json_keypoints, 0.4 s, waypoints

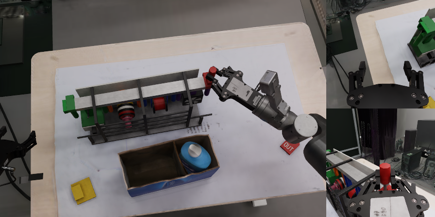R 557 -197 222, 66 74 8, 75 -67 -1, 17. L 469 318 190, 80 -24 -55, -28 -96 0, 70. Camera 175 -16 1030, 35 -5 -93, -13 -99 0
{"right": {"points": [477.0, -286.0, 212.3, 542.8, -184.4, 222.5, 570.7, -209.3, 222.3]}, "left": {"points": [373.6, 346.9, 256.8, 456.7, 275.4, 190.5, 482.2, 361.5, 190.4]}}

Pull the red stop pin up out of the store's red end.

{"right": {"points": [472.8, -316.4, 252.2, 545.2, -222.5, 231.2, 559.9, -236.0, 230.8]}}
